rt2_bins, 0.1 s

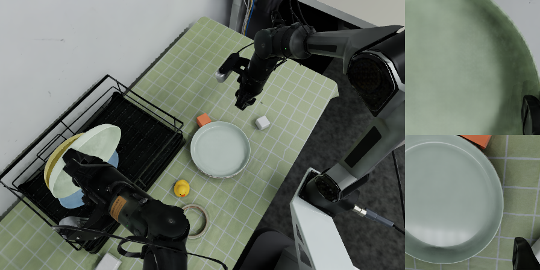R 286 -407 140, 7 13 -99, 3 -99 -13, 23. L 445 -19 338, 99 -7 -16, 16 13 98, 3. Camera 179 -13 773, 21 -35 -91, -84 -55 2

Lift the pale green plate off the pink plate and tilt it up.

0 127 127 124 134 129 125 196 130 130 124 134 127 129 255
